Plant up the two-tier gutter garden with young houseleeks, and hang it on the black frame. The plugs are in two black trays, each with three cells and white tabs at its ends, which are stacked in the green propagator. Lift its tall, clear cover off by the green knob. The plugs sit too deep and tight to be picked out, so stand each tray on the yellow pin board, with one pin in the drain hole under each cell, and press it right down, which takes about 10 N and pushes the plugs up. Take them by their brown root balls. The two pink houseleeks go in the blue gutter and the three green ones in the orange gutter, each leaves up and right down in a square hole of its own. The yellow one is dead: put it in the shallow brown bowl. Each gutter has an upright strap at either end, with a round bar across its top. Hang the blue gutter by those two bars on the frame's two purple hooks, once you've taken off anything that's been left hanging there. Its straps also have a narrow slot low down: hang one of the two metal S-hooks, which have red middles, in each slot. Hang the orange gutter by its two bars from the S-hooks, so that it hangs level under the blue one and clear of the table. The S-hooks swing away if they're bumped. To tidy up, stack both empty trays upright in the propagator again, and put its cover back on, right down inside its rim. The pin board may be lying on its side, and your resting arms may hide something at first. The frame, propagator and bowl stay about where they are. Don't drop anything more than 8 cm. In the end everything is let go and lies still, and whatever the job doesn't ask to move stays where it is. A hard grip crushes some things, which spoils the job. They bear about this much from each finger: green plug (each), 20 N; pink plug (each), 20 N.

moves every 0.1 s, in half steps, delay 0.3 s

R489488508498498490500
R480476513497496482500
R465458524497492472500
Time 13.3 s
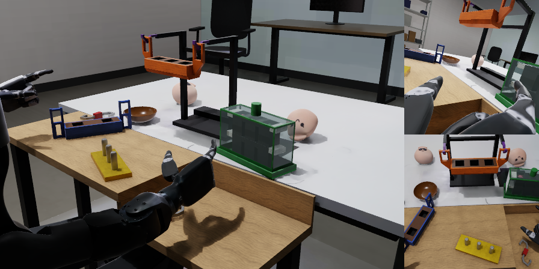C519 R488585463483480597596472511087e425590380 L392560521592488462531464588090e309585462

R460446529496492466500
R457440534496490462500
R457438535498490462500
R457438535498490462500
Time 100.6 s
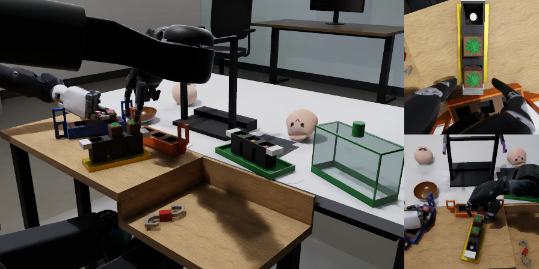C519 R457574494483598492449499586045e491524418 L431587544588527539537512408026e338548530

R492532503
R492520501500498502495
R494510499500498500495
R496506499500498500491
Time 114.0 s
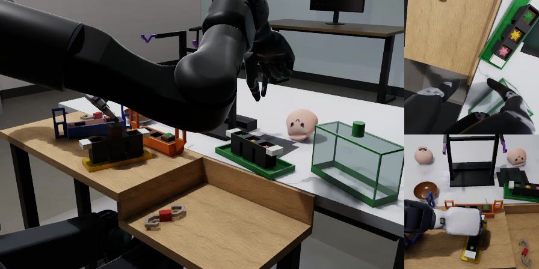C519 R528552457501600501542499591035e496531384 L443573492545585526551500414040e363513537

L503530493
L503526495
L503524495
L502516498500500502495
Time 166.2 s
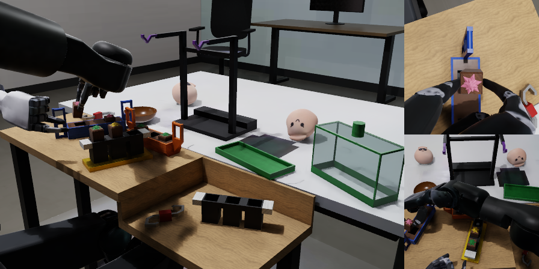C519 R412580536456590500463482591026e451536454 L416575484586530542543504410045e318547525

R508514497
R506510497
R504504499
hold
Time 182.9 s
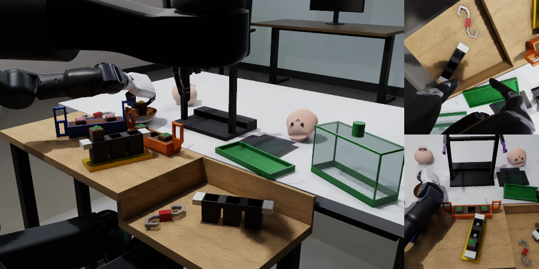C519 R490550455507600503470500595040e498508370 L449589570468575557586498551026e379560513

L498506498
L498506498
L498506498
L498506498
L498506498
L498506498
L498506498
L498506498
L498504498
L498504498
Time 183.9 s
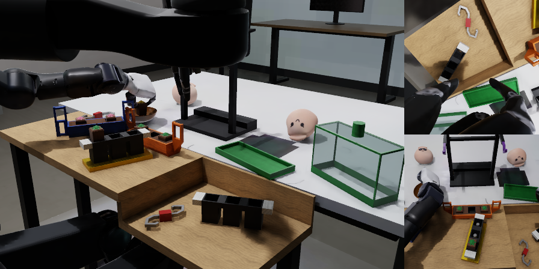C519 R490550455507600503470500595040e498508370 L449589570468575557586498551026e379560513

L498504500
L498504500
L498504498500500502519
L498504500500500502519
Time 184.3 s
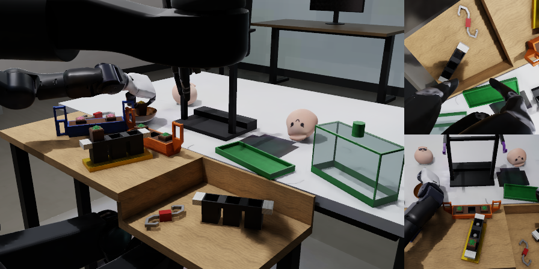C519 R490550455507600503470500595040e498508370 L449590570468576557586498551026e379560513

L498504500500500502510
L498502500
L498504500
L498504500
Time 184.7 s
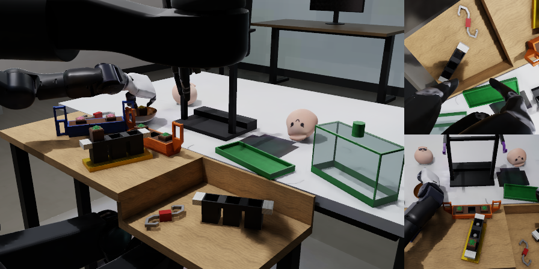C519 R490550455507600503470500595040e498508370 L449590570468575557586498551034e379560513

L498502500
R478508512500498498500 L493490507
R457514521499496496500 L488478516
R436520531501490496500 L482466523500504500500
R427522536499488496500 L479452532501506496500
R431520534500488498500 L480444536505506493500
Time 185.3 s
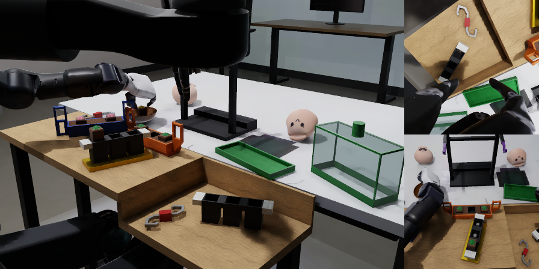C519 R489551456508600503471499596040e498509371 L449590569467576557586500550035e378560513

R429518538502488498500 L477442534505510493500
R429518538501488496500 L475444531503518493500
R423520537499486496500e494546576 L471444531505520493500
R421518539502486498500e489552579 L465444536505520493500
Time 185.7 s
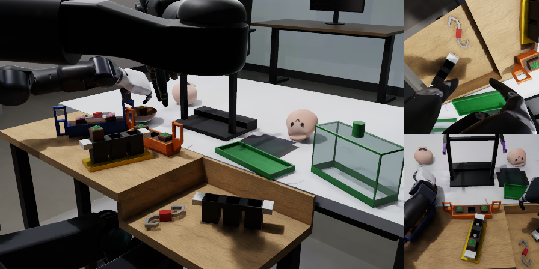C519 R477555461510599503467501594040e499513380 L445587571469577556589503545035e373559517

R418522542502488500500 L465444532505522493500
R416530534498488500500 L465444532505522493500
R417522536500486498500 L465446532505522493500
R419518538502486498500e467556583 L464450530505522493500
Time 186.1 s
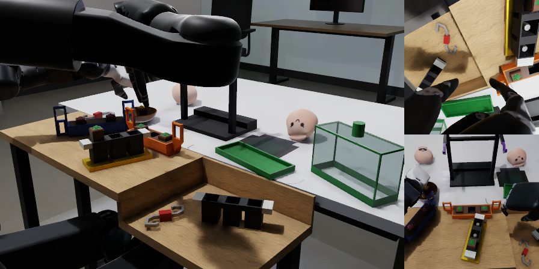C519 R466558468514599504461502592040e498519393 L441582572480579558595502530035e364556522

R421516539502488498500e459572580 L464452530505522493500e436444539
R415528536500488502500 L462456529507524495500e432436540
R410540533496488503500 L455452536512526496500
R431528526498490502500 L465446536509520494500
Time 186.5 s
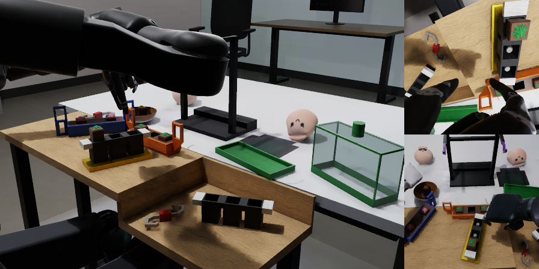C519 R454562474517598504456504590040e494527406 L437579573493581559599500511035e353552527

R444526519499492504500 L464458528507522495500
R461526519 L463466520507532495500e449434525
R476518512 L451480520508536497500e446414527
R485508505 L438480533508532501500
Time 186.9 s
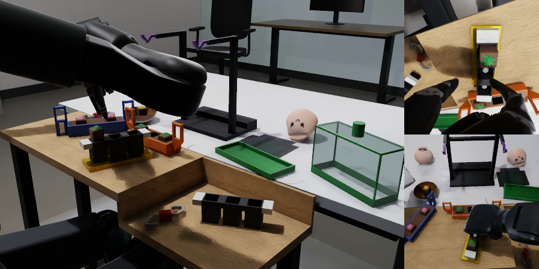C519 R441568480517598505450504587040e487537417 L430577575505581559600499493035e342544532

R494502503 L462460539510516496500
Re492516499 L476458536511510494496
Re492518499 L483472519509516494500
R496502501 L480486513508518497500
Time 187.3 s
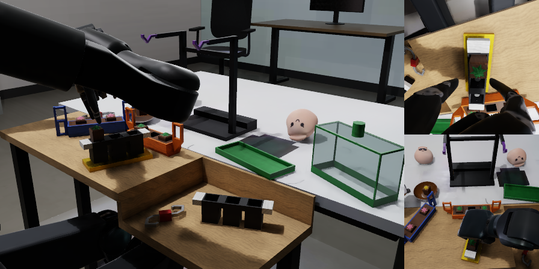C519 R438571482516599505449504586040e484540420 L422582573518582554595500468035e334534535

L483482519508514497500
L495472517507508495500
L498474514510508496500
L500476510508510497500e505468507
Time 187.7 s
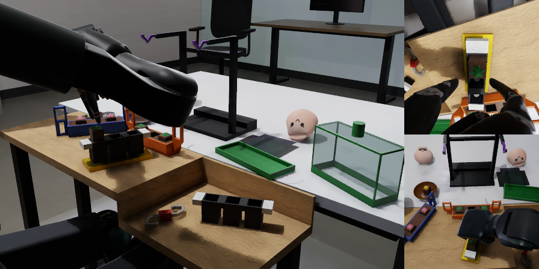C519 R437571482516599505450504586040e483542420 L417583574524582552591499459035e333529536

L496480511506510497500e510464509
L501470516509508492500
L507462519509508490500
Re495510497 L506470513507506493500
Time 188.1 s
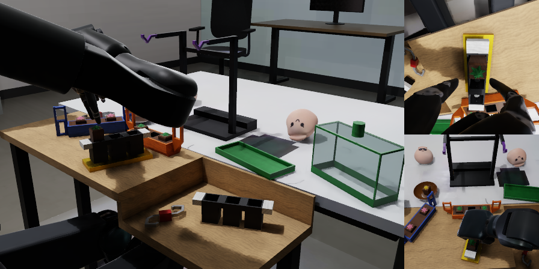C519 R437571482516599504450505586040e483542420 L414586574525583550588501453035e333527536

Re495510497 L506476511508504497500e507476505
R498504498 L509476507507504495500e507476505
L516466510507502493500
L518460511507502491500
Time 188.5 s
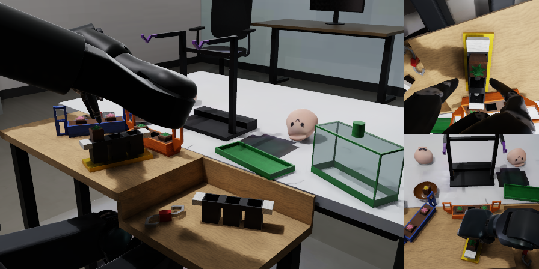C519 R438570482517599505450504586040e483543420 L412585575528582550587501450035e334525537

L514466510507502493500
L507480507
L505490503
L502496500
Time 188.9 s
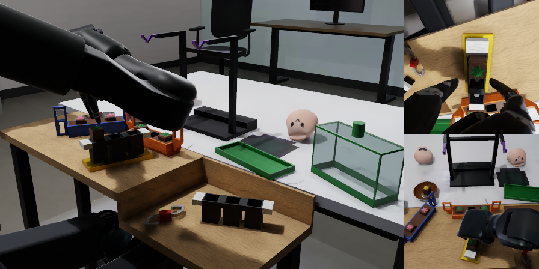C519 R438571482516599505450504586040e482543420 L413584575529581551586500450035e335523537

hold
hold
hold
hold
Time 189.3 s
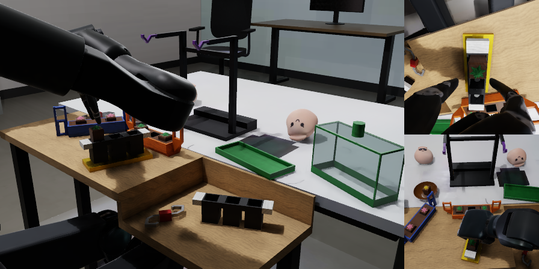C519 R438571482516599505450504586040e482544420 L414582576531580552586500449035e335522537

R500506500
R498514502
R497522505500498500500
R497528505
R497528505
R496528503
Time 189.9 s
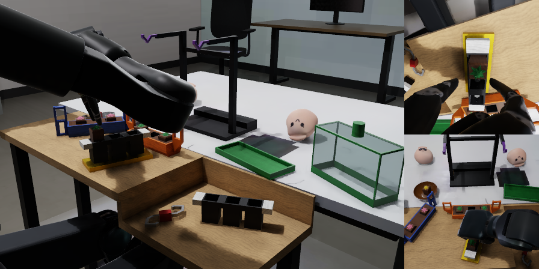C519 R438572482517598505450505586040e482545419 L414582576531579552586500449035e334522537

R496524503e485530492
R496520503e485528492
R494514501500502502495
R496506499500500502495
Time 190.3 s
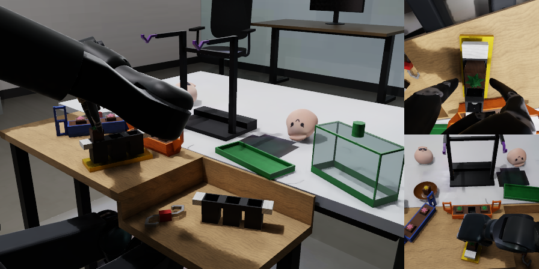C519 R438577483517598505449505586040e481548418 L414582576531579552586500449035e334522537

R498500498500500502491
R498500498500500500491
R498500500500500500491
R500500500500500500491
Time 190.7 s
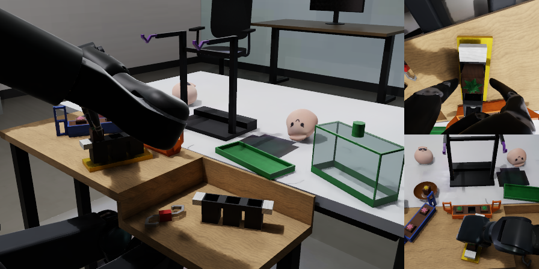C519 R437579483517598505449504586038e479551417 L414582576531579552586500449035e334522537

R500500500500500500491
R500500500500500500491
R500500500500500500495
R500500500500500500495
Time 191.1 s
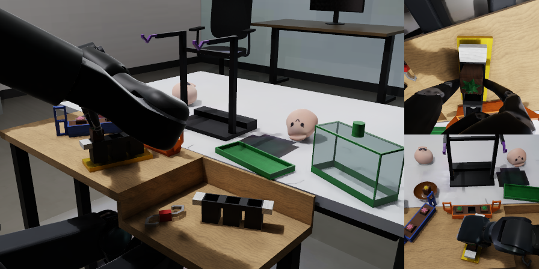C519 R437579483517598505449504586027e479551417 L414582576531579552586500449035e334522537

R500488500500500500495
R500476500500500500505
R503464506
R506454513
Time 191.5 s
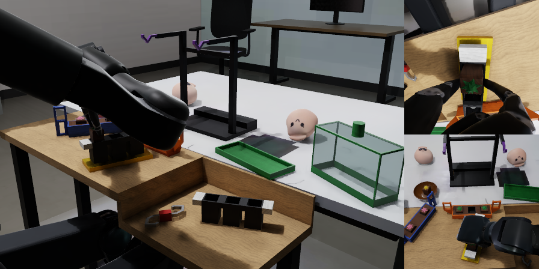C519 R437579483517598505449504586026e479550418 L414582576531579552586500449035e334522537

R524460537508498499500
R537468553510494500500
R550484559510494498500
R558492559512496496500
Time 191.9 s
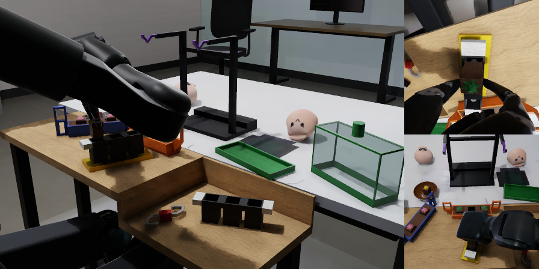C519 R438574484516599505448504586026e480547419 L414582576531579552586500449035e334522537

R556498556512496498500
R558500553512494498500
R559504553512492496500
R561506549512492496500
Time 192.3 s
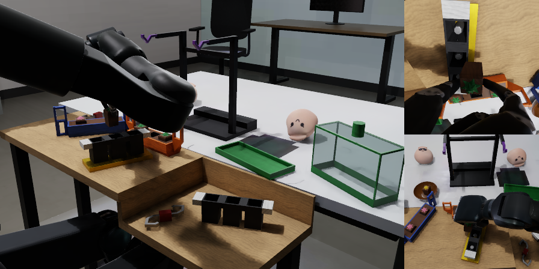C519 R445571496516598514444497583026e482544420 L414582576531579552586500449035e334522537

R560514547512490496500
R556520541509488494500e513466506
R548520533507488495500e514460510
R540504524505492495500
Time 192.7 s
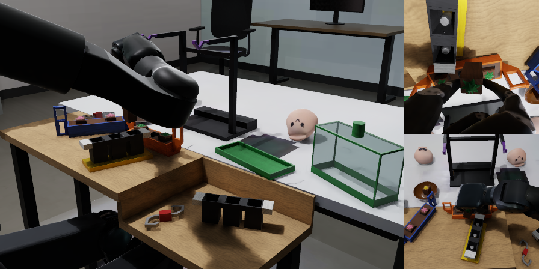C519 R455573506515596524438491578026e484541420 L414582576531579552586500449035e334522537

R534500519506494497500
R524510512506492497500
R520516509504494497500e509470507
R515516506502496498500e510464509
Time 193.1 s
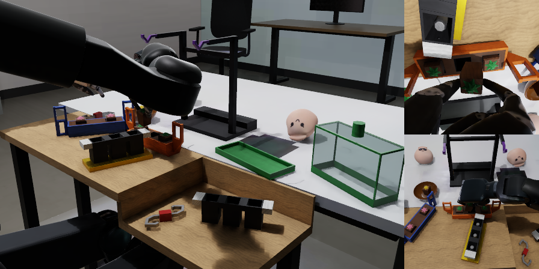C519 R463577512515594529432488572026e485537421 L414582576531579552586500449035e334522537

R518500509504496497500
R516486512
R508500501
R503506495e509470503
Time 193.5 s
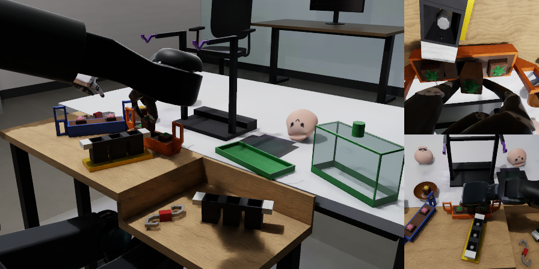C519 R465582513515594531428488569026e486534422 L414582576531579552586500449035e334522537

R505510493e511466502
R512496500
R509488505
R503492504
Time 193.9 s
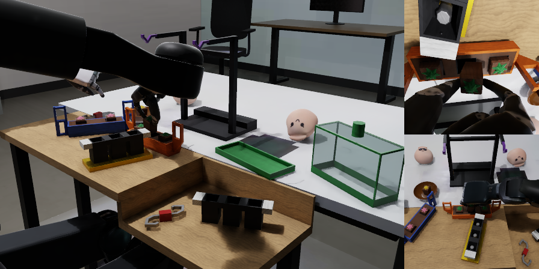C519 R466583512514594531428488568026e487531422 L414582576531579552586500449035e334522537

R502494502
R502494502
R502494502
R500496502
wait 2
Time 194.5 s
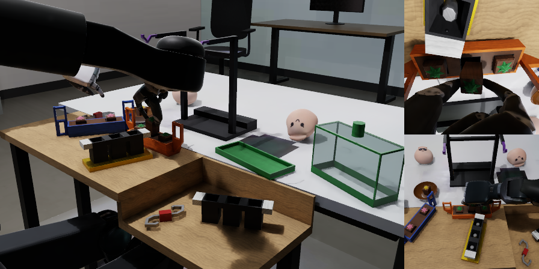C519 R467583512515594532428488568026e487529422 L414582576531579552586500449035e334522537

hold
R500504498
R499508496
R501510494
R500514490e506484499
R502514486e508480497
R504504487
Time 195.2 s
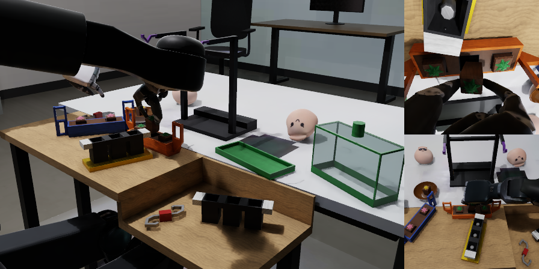C519 R467582513515593533428487568026e487529422 L414582576531579552586500449035e334522537

R503504491496498499500
R503512495492500499500
R500514498488500500500e494478523
R498516502488498500500e491474530
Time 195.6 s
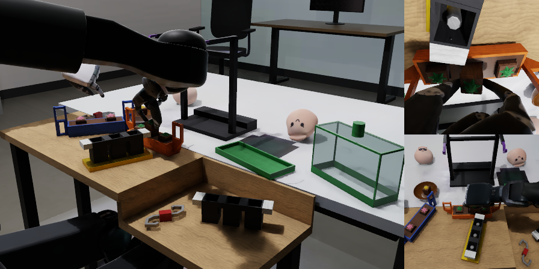C519 R467584510515593533428487568026e488527422 L414582576531579552586500449035e334522537

R499508506493498497500
R497500505
R496500501
hold
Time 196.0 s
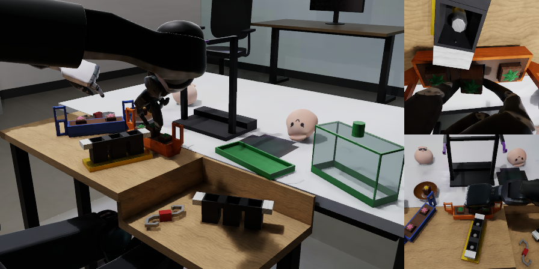C519 R468587510514595527429491569026e488524424 L414582576531579552586500449035e334522537

hold
hold
R498502500500498500516
R498502500500498500516
R500502498500500500507
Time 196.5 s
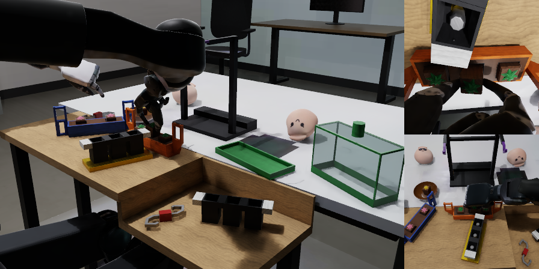C519 R467587510514595527428491569026e487523425 L414582576531579552586500449035e334522537

hold
hold
hold
R502486500
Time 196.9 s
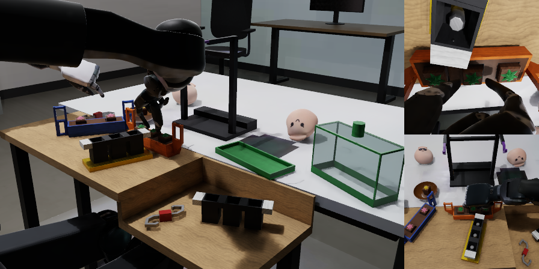C519 R467587510514595527428492569031e487523425 L414582576531579552586500449035e334522537

R502472498
R499458492496502503500
R498448488493504505500e512448496
R490452479488508512500e511448494
R488456474486510514500
